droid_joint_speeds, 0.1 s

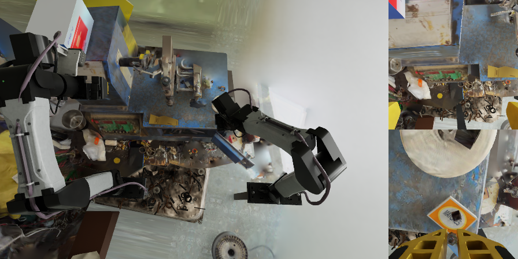R joints 40 96 56 -32 9 30, 281 -107 303, 32 8 -94, 15 -99 -3, 7. L joints 12 76 98 -85 8 11, 272 347 573, 48 -3 -88, -2 -100 2, 94. Camera -39 12 1132, 32 1 -95, 4 -100 1

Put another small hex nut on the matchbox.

[0.00, 0.01, -0.01, 0.01, 0.01, -0.02, 0.97, 0.00, 0.00, 0.00, 0.00, 0.00, 0.00, 0.00]
